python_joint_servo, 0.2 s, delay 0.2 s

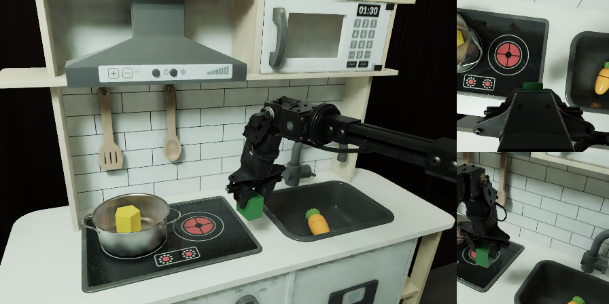R joints 10 -8 11 -2 69 6, 310 51 89, 31 2 -95, 7 -100 0, 26. Camera -102 290 358, 84 -40 -38, -42 -91 4
arm.servo_j([0.174, -0.132, 0.186, -0.028, 1.199, 0.110])
arm.gripper.move(0.026)

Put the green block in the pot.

arm.servo_j([0.342, -0.008, 0.023, -0.064, 1.246, 0.215])
arm.gripper.move(0.000)
